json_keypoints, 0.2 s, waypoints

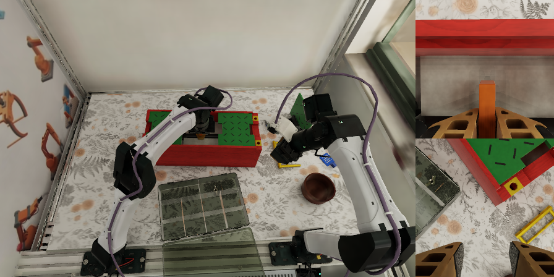R 265 -226 236, 30 37 -88, 77 -64 -1, 38. L 432 9 125, 40 -2 -92, -6 -100 0, 11. Camera -102 16 879, 54 -3 -84, -5 -100 1
{"right": {"points": [228.6, -270.8, 341.2, 242.3, -207.4, 236.0, 287.1, -244.9, 235.5]}, "left": {"points": [385.0, 11.2, 234.9, 431.4, -6.9, 124.7, 433.3, 24.1, 124.8]}}

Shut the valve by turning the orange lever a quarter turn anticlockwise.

{"right": {"points": [228.7, -270.8, 341.0, 241.9, -207.0, 236.0, 287.7, -245.3, 235.4]}, "left": {"points": [381.9, 9.6, 236.9, 431.1, -17.9, 127.6, 431.9, 36.1, 127.8]}}
